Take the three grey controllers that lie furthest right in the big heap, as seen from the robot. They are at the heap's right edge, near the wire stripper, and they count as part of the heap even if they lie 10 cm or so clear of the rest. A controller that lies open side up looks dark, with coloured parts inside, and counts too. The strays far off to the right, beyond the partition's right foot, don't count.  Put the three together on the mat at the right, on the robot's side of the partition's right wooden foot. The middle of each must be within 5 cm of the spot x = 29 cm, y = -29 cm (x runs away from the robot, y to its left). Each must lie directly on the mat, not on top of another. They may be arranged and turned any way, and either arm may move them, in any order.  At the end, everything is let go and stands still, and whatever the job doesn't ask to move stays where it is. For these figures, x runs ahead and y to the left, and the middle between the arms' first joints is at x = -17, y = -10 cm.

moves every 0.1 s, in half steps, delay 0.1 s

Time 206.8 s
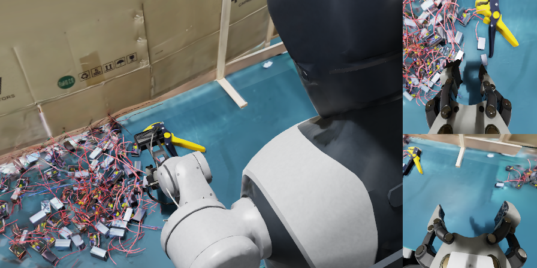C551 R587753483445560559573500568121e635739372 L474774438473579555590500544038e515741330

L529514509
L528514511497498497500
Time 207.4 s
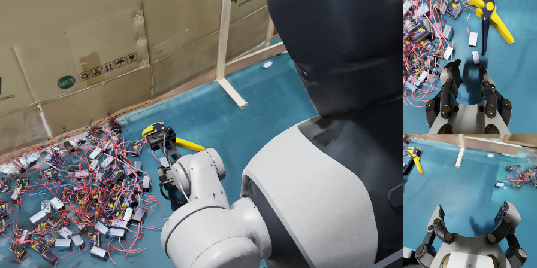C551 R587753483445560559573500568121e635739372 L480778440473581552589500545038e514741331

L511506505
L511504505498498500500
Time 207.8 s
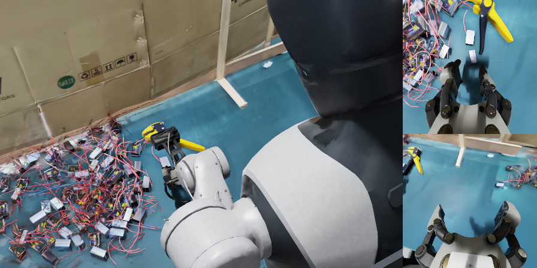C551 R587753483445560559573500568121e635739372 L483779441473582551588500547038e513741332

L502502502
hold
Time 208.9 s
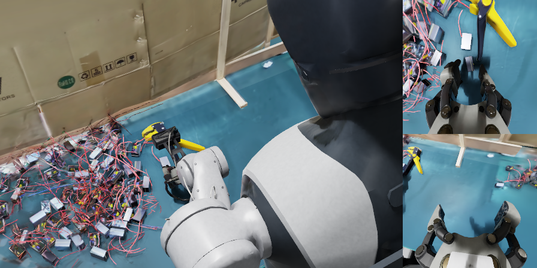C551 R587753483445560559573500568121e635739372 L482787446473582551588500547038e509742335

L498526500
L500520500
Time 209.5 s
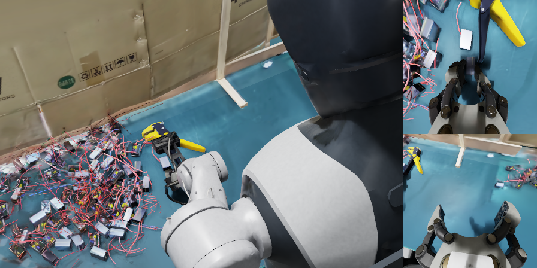C551 R587753483445560559573500568121e635739372 L481791446472582551588501547018e508742335

L500500500500500500483
L500500500500500500483
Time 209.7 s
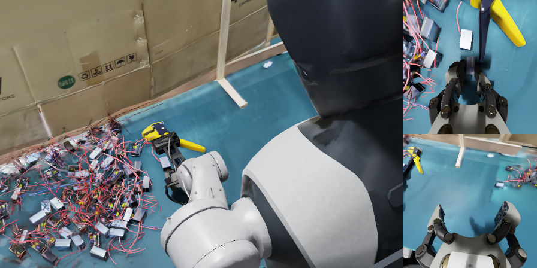C551 R587753483445560559573500568121e635739372 L481791446472581551588500547018e508742335

L500488500
L500476500
L500458502
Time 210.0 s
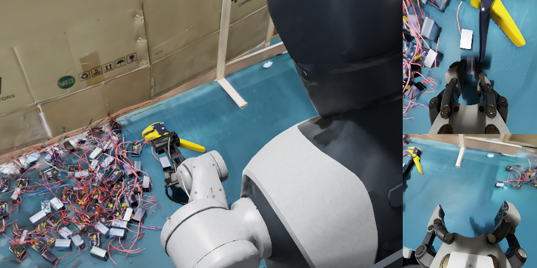C551 R587753483445560559573500568121e635739372 L481789446472582550588501547018e508742335

L502446502e484502507
L508438510e486500515
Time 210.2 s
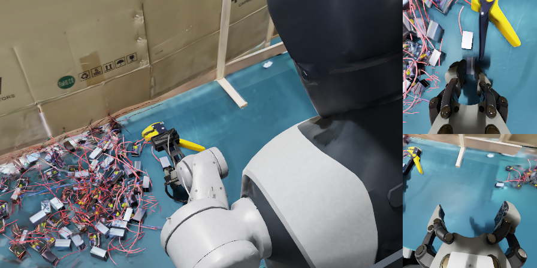C551 R587753483445560559573500568121e635739372 L482784445473582550588500547018e507742336

L515438516
L511462513
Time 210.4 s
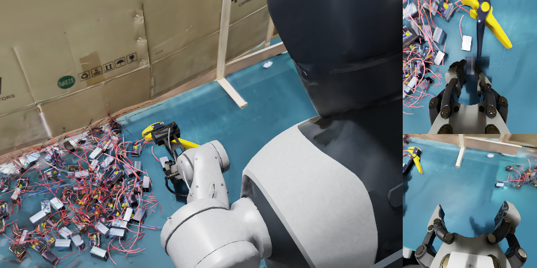C551 R587753483445560559573500568121e635739372 L483779446472582550588501547018e507742338

L505484507
hold
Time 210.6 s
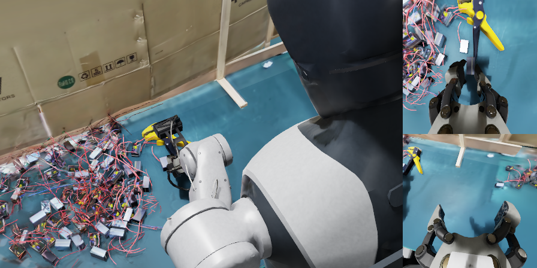C551 R587753483445560559573500568121e635739372 L483777448473581551588500547018e507742338

hold
L525496518500510500490
L550492534500520500490
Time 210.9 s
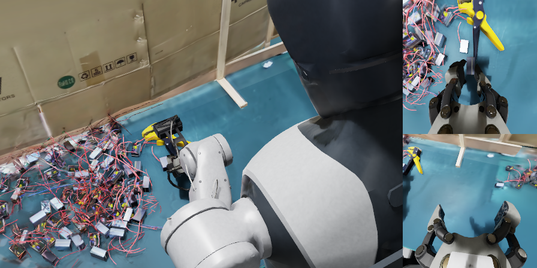C551 R587753483445560559573500568121e635739372 L485777448473582551589501545018e507742340

L564490543500526500490
L562492545500526500490
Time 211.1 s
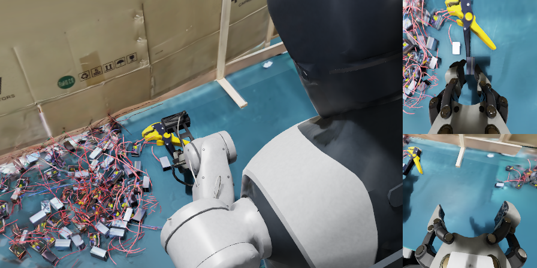C551 R587753483445560559573500568121e635739372 L491776453478582554593501536018e507742342

L556492542500522498490
L558492542500522498490
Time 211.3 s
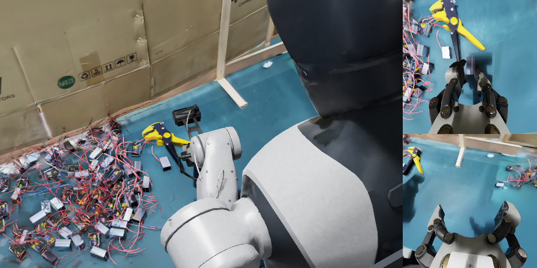C551 R587753483445560559573500568121e635739372 L497776457483582555596501528018e506741345

L560494542500524500490
L562494545502526500490e481492539
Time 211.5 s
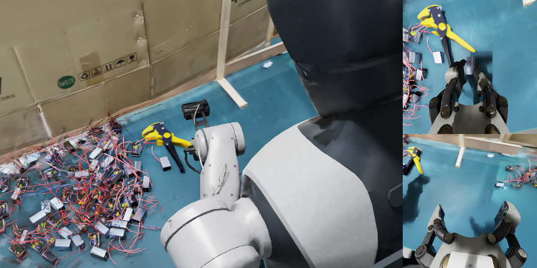C551 R587753483445560559573500568121e635739372 L503775461488582556598501520018e506741349

L537494527502514500490e478496526
L533496526500514502490
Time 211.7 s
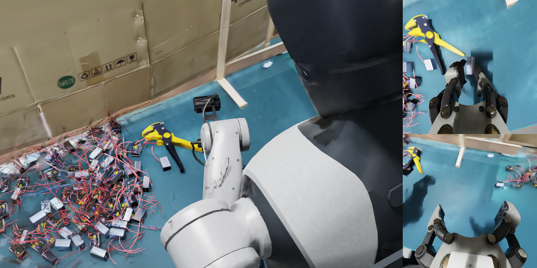C551 R587753483445560559573500568121e635739372 L508774464492581557599500514018e505740352

L549500536500522500490
L562496545500526500490
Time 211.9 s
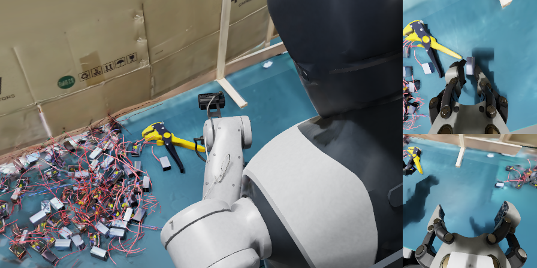C551 R587753483445560559573500568121e635739372 L513775468496582557600500506018e504739355

L560498542500524500490
L562498545502524500490e483482549
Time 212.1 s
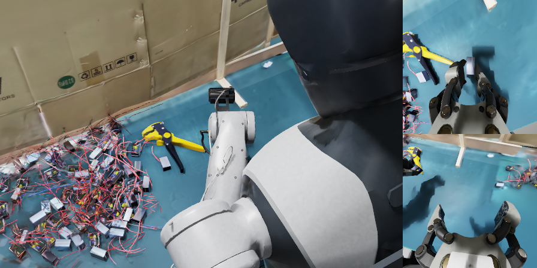C551 R587753483445560559573500568121e635739372 L519775472501582557600500497018e504738360

L562500543500526500490e480478551
L556500543502526502490
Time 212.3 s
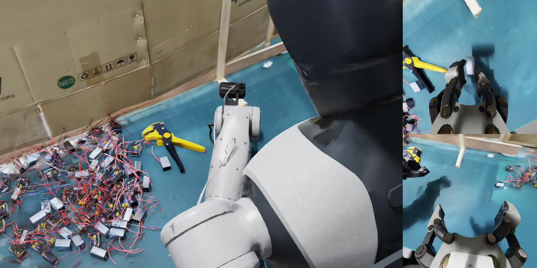C551 R587753483445560559573500568121e635739372 L526775476507582557599500487018e503736365

L558500544502524500490
L555502539500522500490
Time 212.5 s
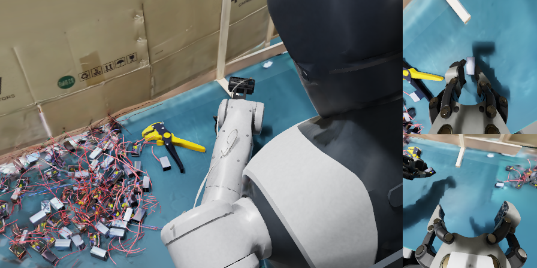C551 R587753483445560559573500568121e635739372 L532776480512582557598500479018e503733369

L553508539500522500490e492466554
L557516540500522500490e491460557
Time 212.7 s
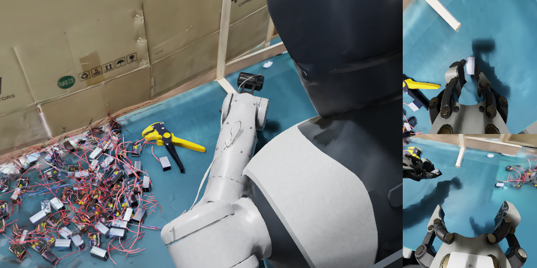C551 R587753483445560559573500568121e635739372 L538777484518581555596499471018e503730375

L535512528499516504490
L524522520500510502490
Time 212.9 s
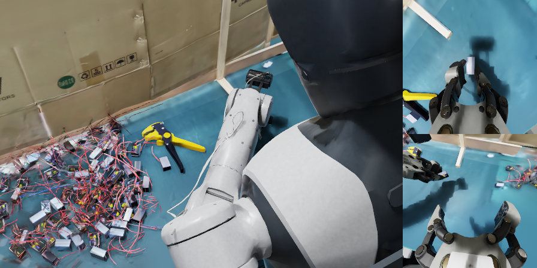C551 R587753483445560559573500568121e635739372 L542778487520582554594500465018e503727379

L523532517502510500490
L519532508500508500490
